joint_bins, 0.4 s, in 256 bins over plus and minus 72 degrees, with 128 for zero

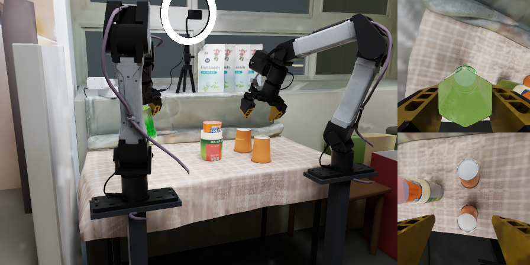R joints 30 73 56 -49 5 32, 260 -170 153, 40 15 -91, 0 -99 -16, 94. L joints -16 84 68 -49 -3 -31, 335 226 167, 42 -5 -90, 25 -95 17, 56. Camera -745 411 353, 92 -33 -22, -33 -94 0

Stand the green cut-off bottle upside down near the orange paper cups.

111 131 127 139 97 127 255 131 126 124 138 152 120 148
